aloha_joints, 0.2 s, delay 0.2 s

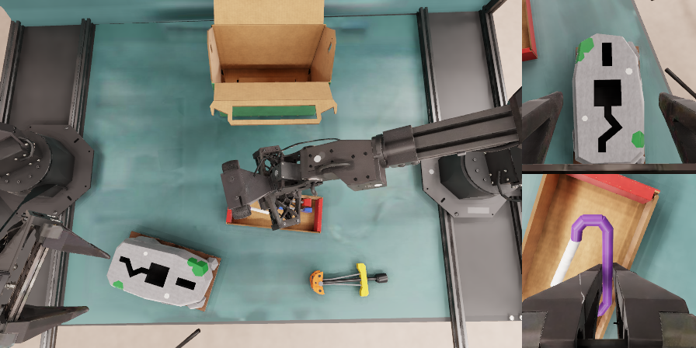R joints 6 18 17 10 33 -16, -60 -3 49, -11 36 -93, 97 25 -2, 5. L joints -63 -33 42 41 53 -63, -203 240 240, -22 -70 -68, -96 29 0, 69. Camera -137 12 681, 19 -2 -98, 0 -100 2
[-1.093, -0.572, 0.731, 0.719, 0.917, -1.092, 0.98, 0.097, 0.316, 0.300, 0.170, 0.580, -0.277, 0.07]

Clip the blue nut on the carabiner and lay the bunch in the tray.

[-1.089, -0.549, 0.712, 0.723, 0.921, -1.088, 1.00, 0.196, 0.417, 0.175, -0.093, 0.753, -0.053, 0.00]
